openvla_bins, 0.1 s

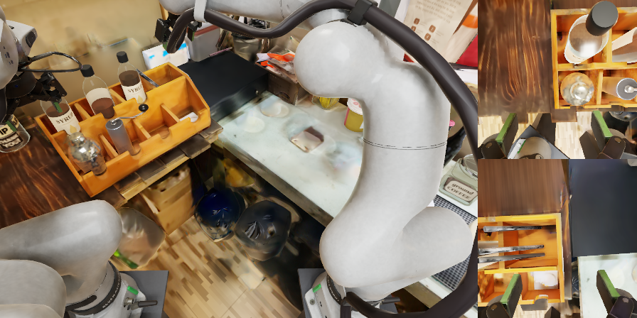R -193 -367 866, -27 40 88, 73 -52 46, 85. L -462 -93 624, -24 45 86, 72 -51 47, 85. Camera 683, 0 -66 -75

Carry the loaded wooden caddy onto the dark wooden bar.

128 128 128 128 128 128 254 128 128 128 128 128 128 254
